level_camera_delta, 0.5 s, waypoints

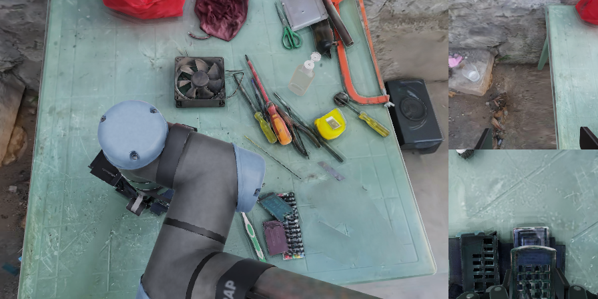R -98 635 140, -5 100 2, -49 -1 -87, 46. L -502 271 99, -3 88 48, 100 -2 10, 87. Camera 692, 5 94 33, 100 -5 0

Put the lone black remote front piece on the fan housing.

R501523500500500500460
